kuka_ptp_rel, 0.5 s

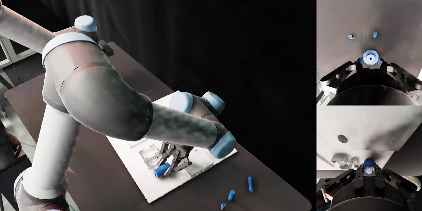R joints -191 -64 107 -93 -93 -3, 406 -208 41, -64 7 -76, -12 -99 1, 31. L joints -187 -74 124 -140 -90 -1, 479 325 40, 0 -1 -100, -10 -100 1, 50. Camera 15 -612 967, 45 51 -74, 75 -66 0

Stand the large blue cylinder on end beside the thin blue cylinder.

R: PTP_REL {A1 -2.31, A2 -10.25, A3 4.57, A4 -6.55, A5 -0.25, A6 -3.41}
R: GRIP(0.3)
L: PTP_REL {A1 -2.63, A2 -4.89, A3 -3.01, A4 8.35, A5 0.04, A6 -4.77}
L: GRIP(31.2)
